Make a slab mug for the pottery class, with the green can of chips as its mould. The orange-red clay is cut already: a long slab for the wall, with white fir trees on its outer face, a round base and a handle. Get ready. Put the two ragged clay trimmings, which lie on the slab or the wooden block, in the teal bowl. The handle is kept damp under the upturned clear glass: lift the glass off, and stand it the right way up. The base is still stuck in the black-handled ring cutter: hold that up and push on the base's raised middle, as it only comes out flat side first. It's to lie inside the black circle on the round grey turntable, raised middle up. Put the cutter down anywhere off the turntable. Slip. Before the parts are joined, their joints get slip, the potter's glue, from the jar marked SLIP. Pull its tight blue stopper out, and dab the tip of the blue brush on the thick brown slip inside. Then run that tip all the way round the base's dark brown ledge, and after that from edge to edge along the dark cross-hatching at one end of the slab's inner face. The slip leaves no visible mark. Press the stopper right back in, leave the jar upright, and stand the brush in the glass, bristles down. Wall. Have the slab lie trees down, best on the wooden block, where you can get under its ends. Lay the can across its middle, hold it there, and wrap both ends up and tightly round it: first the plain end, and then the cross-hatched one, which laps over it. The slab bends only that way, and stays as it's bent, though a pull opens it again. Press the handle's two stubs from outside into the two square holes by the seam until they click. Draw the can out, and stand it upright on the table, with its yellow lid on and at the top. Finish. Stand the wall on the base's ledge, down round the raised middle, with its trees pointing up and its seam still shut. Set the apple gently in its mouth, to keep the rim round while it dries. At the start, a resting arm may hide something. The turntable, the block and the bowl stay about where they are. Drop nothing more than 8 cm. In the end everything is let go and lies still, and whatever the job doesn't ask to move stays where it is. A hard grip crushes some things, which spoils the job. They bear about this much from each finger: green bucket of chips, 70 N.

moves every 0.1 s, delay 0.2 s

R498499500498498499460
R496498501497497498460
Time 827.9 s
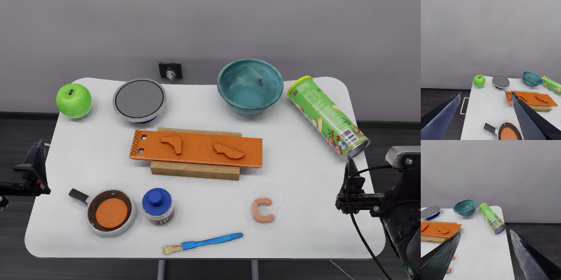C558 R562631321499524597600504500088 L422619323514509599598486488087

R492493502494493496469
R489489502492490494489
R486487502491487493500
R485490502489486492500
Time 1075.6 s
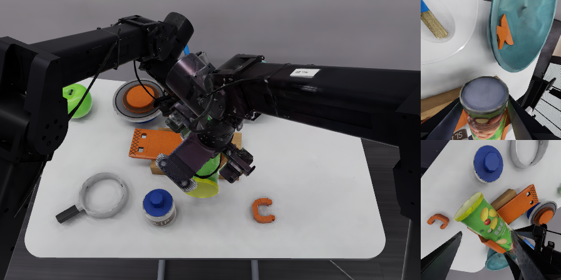C558 R496650333482597515426476563085 L497661368554584498584446496067

R501499496512485487500
R501498496512485488500
R501498496512484488500
R500498497512485488500
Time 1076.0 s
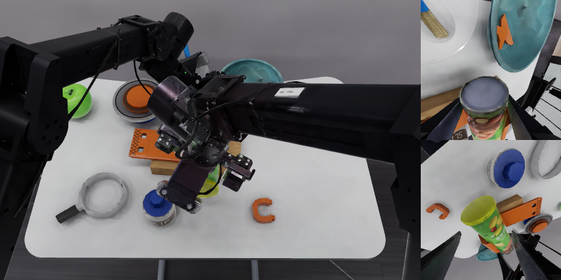C558 R495650330492597524412482544087 L497661368554584498584446496067

R500498497512486489500
R501497499510490491500
R501497500509490491500
R500496500510489491500
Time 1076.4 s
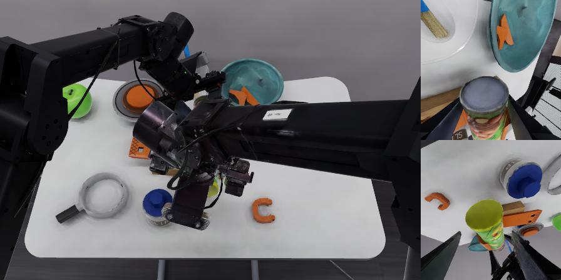C558 R495651327499594534404490526087 L497661368554584498584446496067

R501497500508491492500
R501496501507494494500
R501496503507495495500
R501496502506497496500
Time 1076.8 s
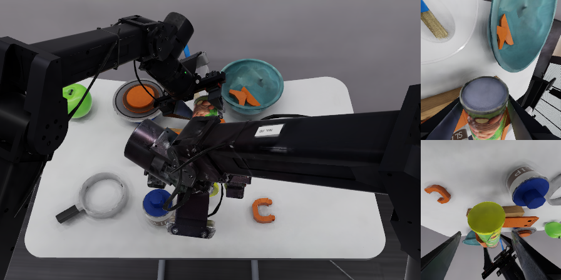C558 R494651325502592540401497513087 L497661368554584498584446496067

R502496503504499498500
R502496504503500499500
R502496505503500499500
R502496505503500499500
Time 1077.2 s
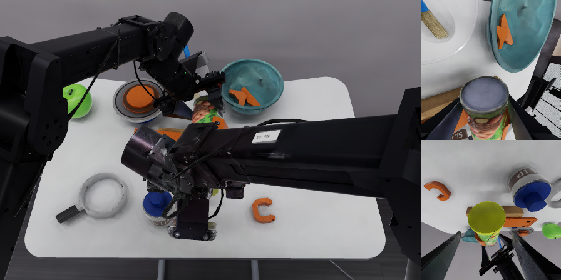C558 R494651325503590543400499510087 L497661368554584498584446495067

R502496504503500499500
R502496504503500499500
R502496504503500499500
R502496504503500499500
R502496504503500499500
R502496504503500499500
R502497503
R501498502
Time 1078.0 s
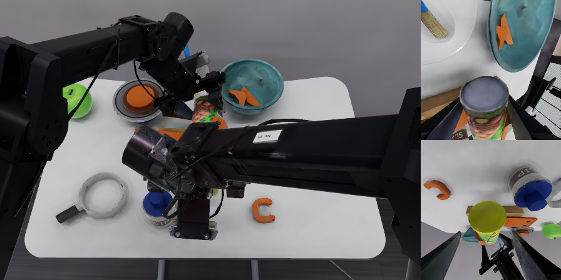C558 R494650325503590544400499509087 L497661368554584498584446495067

hold
hold
R500508507
R501516512501499500500
R501515510
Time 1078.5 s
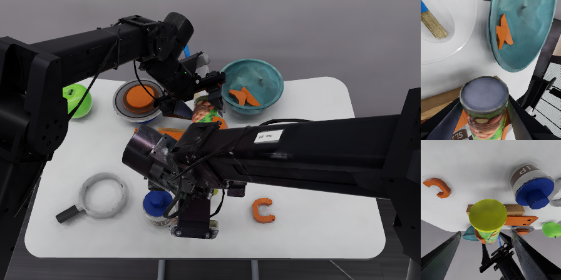C558 R494650326503589545400499509087 L497661368554584498584446495067

R500515508
R498515508
R500516508499499499500
R500514506
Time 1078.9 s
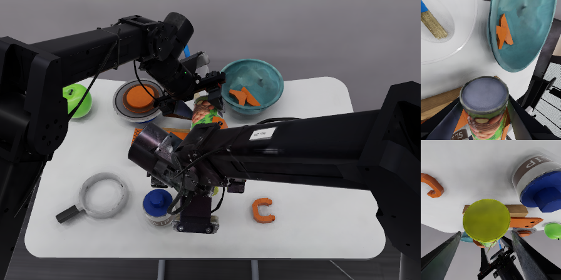C558 R494655330503589546400499509087 L497661368554584498584446495067

R499512504
R499509503
R499509503
R500510502499499501500
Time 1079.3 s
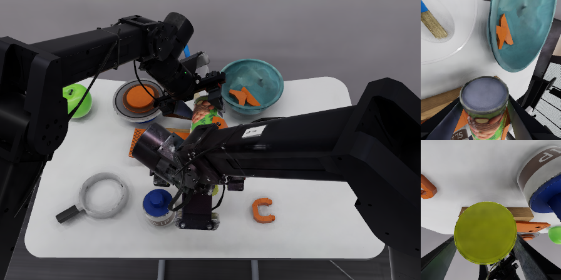C558 R495659332504589546400500508087 L497661368554584498584446495067

R500510502
R499509502
R499507501499499500463
R499505499499499500463
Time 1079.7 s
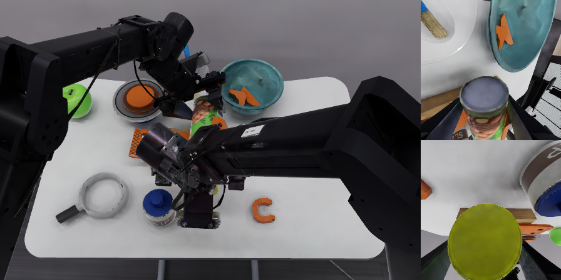C558 R495661334503589546400499507087 L497661368554584498584446495067

R499504499499500500476
R500503499499500499484
R501503499499500499484
R501504499499500499484
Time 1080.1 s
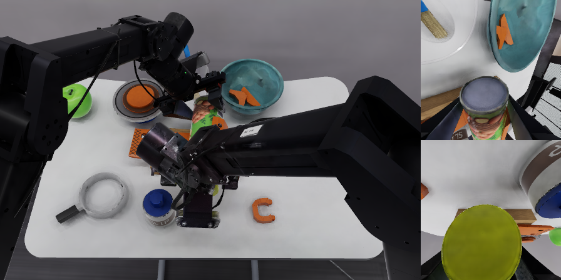C558 R494662334502589546400499507067 L497661368554584498584446495067

R501503499
R501503499
R501503499
R501504499
R501503499
R501503499
R501503499
R501503499
R501503499
R501503499
R501503499
R501503499
R501503499
R501502499
R501502499 L500500500499499500521
R501502499 L500500500499499500521
R501502499 L501499500499499499516
R500502498 L505493503501500496500
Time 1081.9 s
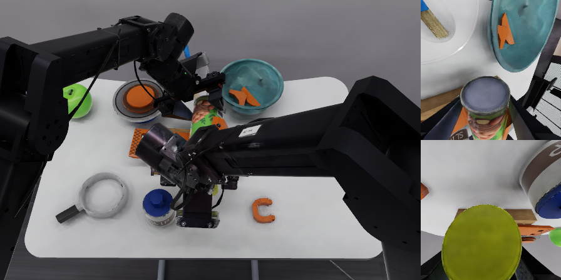C558 R494662334503589546400499507067 L496662368552585498585448496077

R500502498 L506491503501500496500
R500502498 L506491503501500496500
R500502498 L506491503501500496500
R500502499 L506491503501500496500
R500502499 L506491504501500496500
L505491503501500496500
L505491503501500496500
